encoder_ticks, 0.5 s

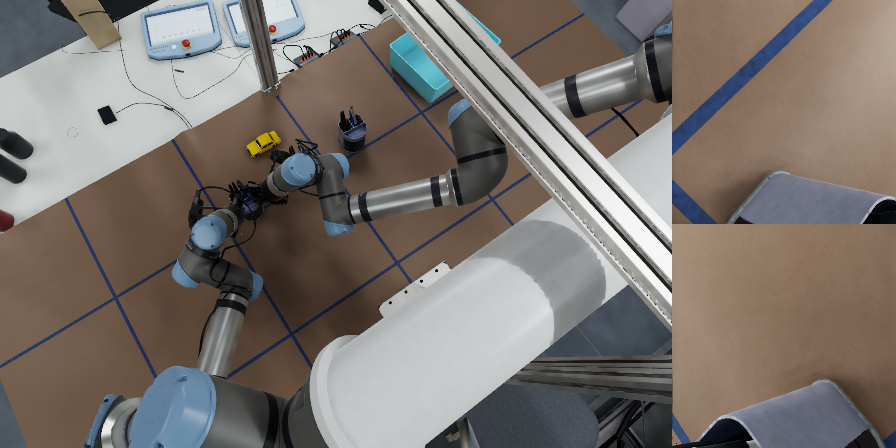R joints 29 -5 24 -40 97 120, 592 257 104, 32 38 -87, -63 -60 -49, 13. L joints -48 -107 -88 -140 -110 -113, 591 322 106, 39 -31 -87, 60 -63 50, 11. Camera 61 329 1361, 25 -17 -95, -56 -83 0
2379,1987,2326,1596,3149,3416,13,1503,829,1043,452,797,763,11

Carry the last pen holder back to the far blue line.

2379,1959,2389,1562,3149,3412,26,1501,844,1021,460,799,758,26
